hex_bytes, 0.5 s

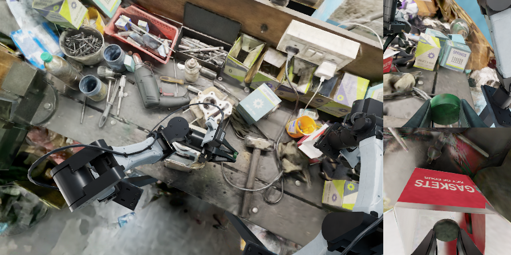R 437 763 86, -5 100 -1, -67 -4 -74, 19. L 117 655 39, 92 1 -39, -36 -36 -86, 23. Camera 844, 0 98 18, 100 0 0

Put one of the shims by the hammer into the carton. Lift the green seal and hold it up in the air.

8097FA8787F781A809F29800800800800800800E0D
